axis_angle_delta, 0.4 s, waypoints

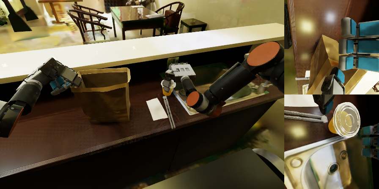R 680 -384 81, 5 -2 -100, -62 78 -5, 104, tips -101 -44 147, -139 -168 143, -111 -186 140, -83 -203 137. L 625 97 240, -1 -50 -86, 84 47 -28, 0, tips -102 77 127, -76 78 102, -50 90 94, -25 104 83. Base. Head -18 42. Camera 124 -17 583, 71 -23 -67, -31 -95 0

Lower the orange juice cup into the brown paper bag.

right position: 0.0 0.1 0.1; rotation: 0.85 -0.49 0.18 0.4; gripper: 7.5; thumb: 0.0 -0.5 -0.2; index: 1.3 1.7 0.2; middle: 1.7 2.5 0.2; ring: 1.7 2.7 0.1
left position: 0.0 0.0 0.0; rotation: -0.97 -0.05 -0.23 0.1; thumb: 0.0 0.0 0.0; index: 0.0 0.0 0.1; middle: 0.0 0.0 0.0; ring: 0.0 0.0 0.0
base: 0.0 0.0 0.0
head: 0.1 -0.1
